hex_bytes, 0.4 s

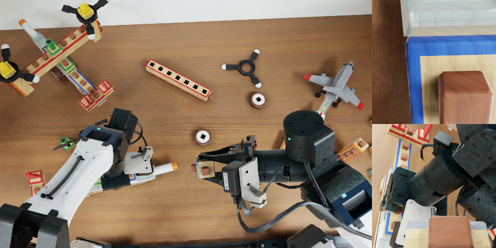R 36 561 134, -95 31 5, -13 -52 85, 31. L -196 816 169, -19 98 -5, 23 0 -97, 57. Camera 893, -1 93 36, 100 1 0

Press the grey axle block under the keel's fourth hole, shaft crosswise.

800800800800800800FFF7FE7FC80A80A8087FF670
